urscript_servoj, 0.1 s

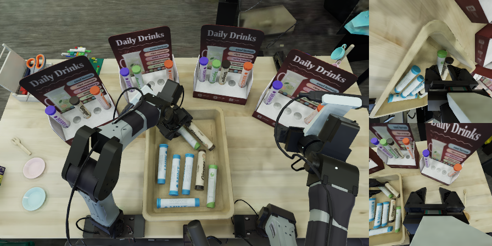R joints -22 50 49 -45 -11 -11, 272 -323 184, 70 -9 -71, -13 -99 0, 48. L joints -28 108 73 -40 11 -69, 343 27 39, 15 -29 -95, 63 -71 32, 36. Camera -13 3 844, 43 1 -90, 0 -100 -2
servoj([-0.3885, 0.8807, 0.8571, -0.7781, -0.1849, -0.1897]) # right
rq_move(122) # right
servoj([-0.4855, 1.8815, 1.2818, -0.7032, 0.1910, -1.2121]) # left
rq_move(156) # left

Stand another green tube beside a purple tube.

rq_move(119) # right
servoj([-0.4779, 1.9069, 1.2584, -0.6736, 0.2066, -1.1963]) # left
rq_move(160) # left
